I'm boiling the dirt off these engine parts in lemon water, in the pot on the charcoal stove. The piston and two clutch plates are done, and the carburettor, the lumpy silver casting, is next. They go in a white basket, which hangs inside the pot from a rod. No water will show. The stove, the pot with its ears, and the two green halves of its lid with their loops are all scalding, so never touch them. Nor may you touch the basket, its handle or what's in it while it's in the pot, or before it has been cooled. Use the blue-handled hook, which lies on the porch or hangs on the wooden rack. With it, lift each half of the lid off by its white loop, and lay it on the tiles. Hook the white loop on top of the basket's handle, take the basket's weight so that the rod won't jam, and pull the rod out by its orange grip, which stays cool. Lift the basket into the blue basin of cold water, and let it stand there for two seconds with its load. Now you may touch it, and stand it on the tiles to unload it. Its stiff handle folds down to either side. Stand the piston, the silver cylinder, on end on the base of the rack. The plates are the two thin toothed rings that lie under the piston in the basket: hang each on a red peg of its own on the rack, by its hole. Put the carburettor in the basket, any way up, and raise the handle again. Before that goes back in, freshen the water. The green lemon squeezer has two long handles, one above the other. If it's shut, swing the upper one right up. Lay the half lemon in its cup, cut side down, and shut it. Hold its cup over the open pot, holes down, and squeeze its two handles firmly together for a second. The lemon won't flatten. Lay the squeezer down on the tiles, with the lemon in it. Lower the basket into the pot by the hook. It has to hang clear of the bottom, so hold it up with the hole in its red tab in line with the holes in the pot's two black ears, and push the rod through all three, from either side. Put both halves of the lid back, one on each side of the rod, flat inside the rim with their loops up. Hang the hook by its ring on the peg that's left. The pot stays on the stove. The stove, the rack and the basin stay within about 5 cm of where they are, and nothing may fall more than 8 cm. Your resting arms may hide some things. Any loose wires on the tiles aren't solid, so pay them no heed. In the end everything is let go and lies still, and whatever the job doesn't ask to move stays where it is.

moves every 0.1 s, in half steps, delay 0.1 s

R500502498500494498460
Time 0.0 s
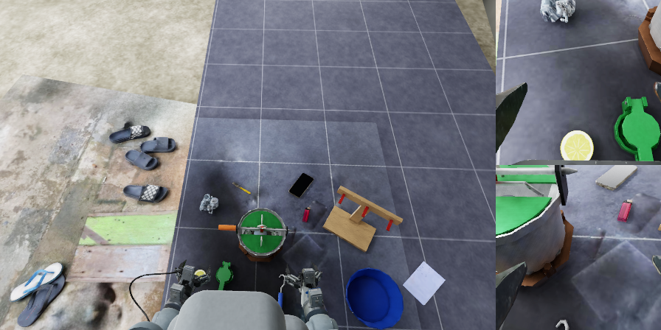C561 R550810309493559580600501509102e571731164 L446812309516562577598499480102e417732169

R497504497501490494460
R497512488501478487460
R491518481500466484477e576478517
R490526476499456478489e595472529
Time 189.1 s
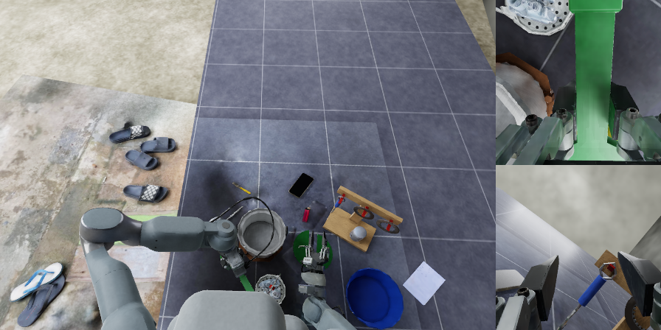C561 R576804342517482597573437475052e596752214 L486805298512598482415501448020e394700306

R551528566501534549500 L448596463496502501490
R546528563501532549500 L453604474
R546526563501532549500 L455608484499502502490e491554471
R548526563501534549500e437532538 L457610486e497558472
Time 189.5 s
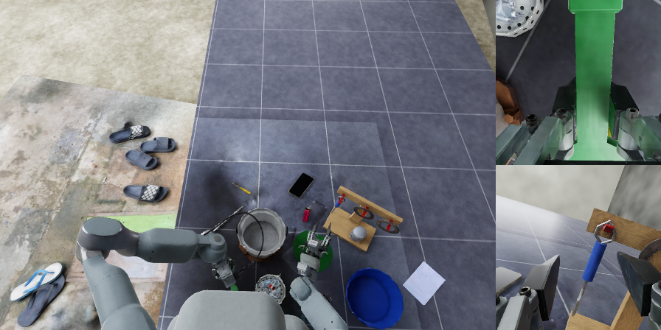C561 R586812354544493589583465456051e584760221 L477825292512598481413501450020e390707301

R544524562501532549500e437528546 L461608485
R541522552502530543500 L465602490
R540518546501526537500 L469596489
R522514532500518525500 L478580493
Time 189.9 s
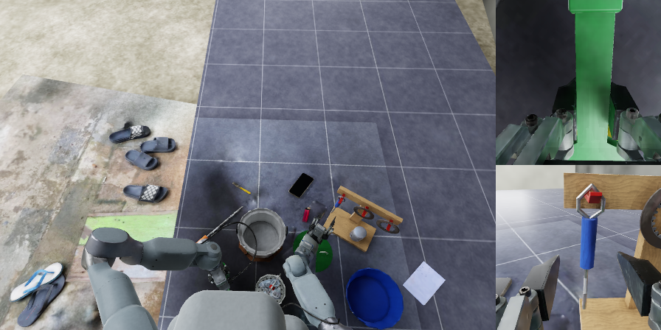C561 R595817365563510577578493438051e574765229 L471845290512597481413501450020e391717297

R515506521501510514500 L485570495499500502490
R506508507500504508500e509498519 L494552499
R502504501e517494512 L496538501e510528489
R497498503 L496522501e502518489
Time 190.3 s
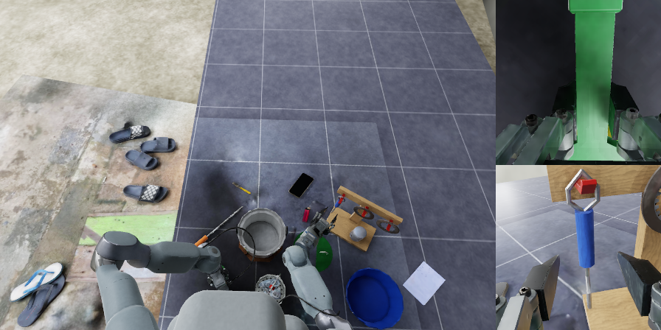C561 R598819368567517573574500432051e571766234 L468858289511597480413500451020e395723296

R495500503 L498512499
R496500501 L500504500
hold
L498502499500500500531
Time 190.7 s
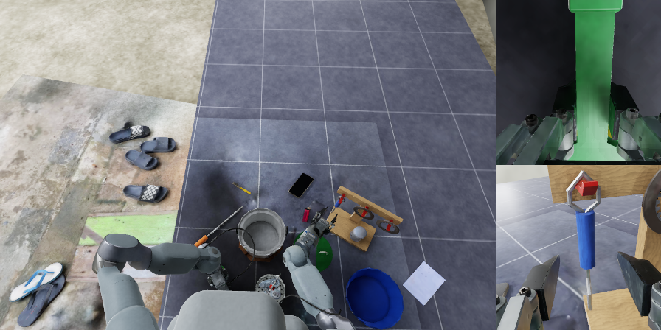C561 R598819369566517573574500433051e573765234 L468859289511597480413500451020e395725295

L498502499500500500531
L500500500500500500525
L498500500500500500508
hold
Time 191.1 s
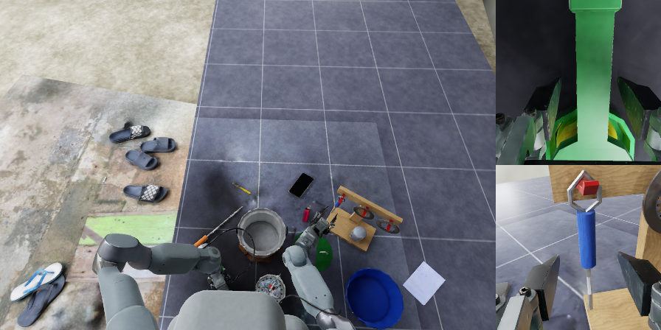C561 R597819369566517573574500433051e573765234 L468860289511597480413500451049e395725295

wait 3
L499492502
L497482503
Re514496509 L496454509
Re517494510 L495432514
